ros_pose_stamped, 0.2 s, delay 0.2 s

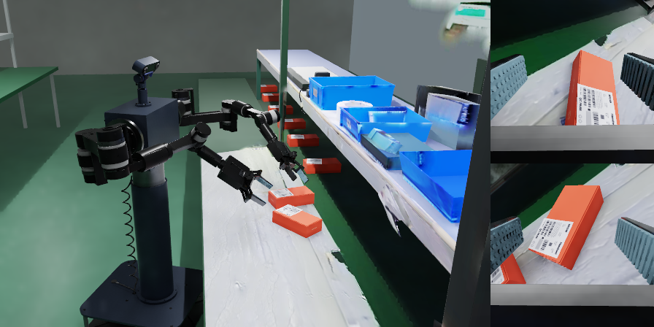R 605 -124 141, 79 19 -59, -8 -91 -41, 81. L 706 39 150, 64 -56 -52, -40 -83 39, 82. Base. Camera 956 -1741 873, -25 91 -34, 96 26 0
right_pose: {position: {x: 0.6054, y: -0.1239, z: 0.1406}, orientation: {x: -0.882, y: 0.126, z: -0.422, w: 0.170}}
right_gripper: {position: 0.0814}
left_pose: {position: {x: 0.7059, y: 0.0387, z: 0.1500}, orientation: {x: 0.867, y: -0.104, z: 0.404, w: 0.274}}
left_gripper: {position: 0.0816}
base: {forward: 0.0000, left: 0.0000, turn_left: 0.000}

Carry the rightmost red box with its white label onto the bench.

finished: true
